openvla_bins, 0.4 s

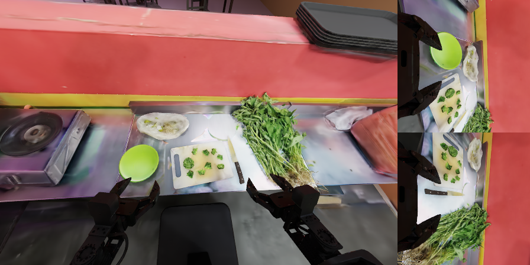R 252 178 519, -15 -41 90, 99 -13 11, 95. L -217 179 487, 5 -42 91, 99 11 0, 95. Camera 640, 6 -49 -87

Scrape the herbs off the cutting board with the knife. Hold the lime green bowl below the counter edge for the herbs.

124 131 136 104 130 127 132 109 131 131 107 147 95 132
